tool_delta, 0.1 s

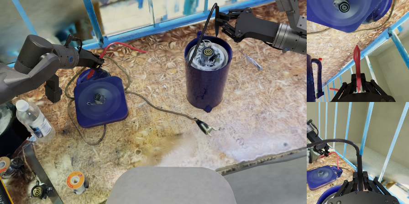R 118 521 585, -91 -4 42, 42 -21 88, 11. L -218 641 583, 30 75 60, -76 -20 62, 10. Camera 845, -8 83 55, 100 9 0

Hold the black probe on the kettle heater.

R499499500500500500489 L496501498500499500490
